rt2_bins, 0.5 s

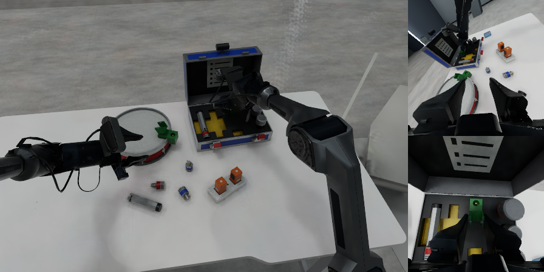R 559 -158 82, 54 3 -84, 11 -99 3, 28. L 350 120 158, 44 -77 -46, -88 -29 -37, 50. Camera -107 13 723, 65 -8 -76, -10 -99 2

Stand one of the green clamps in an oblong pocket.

0 130 127 127 133 136 129 255 128 128 128 128 128 128 124
